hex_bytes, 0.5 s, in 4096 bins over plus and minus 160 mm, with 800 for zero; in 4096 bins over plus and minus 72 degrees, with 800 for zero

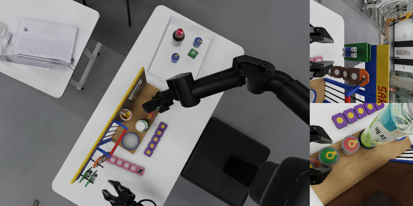R 17 1072 90, -29 94 -16, -49 0 87, 51. L -197 925 -277, -77 45 45, 51 -1 86, 40. Camera 1151, 0 100 9, 100 0 0

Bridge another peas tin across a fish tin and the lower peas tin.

60292A4DC85977F5B47658008008008008008009DA
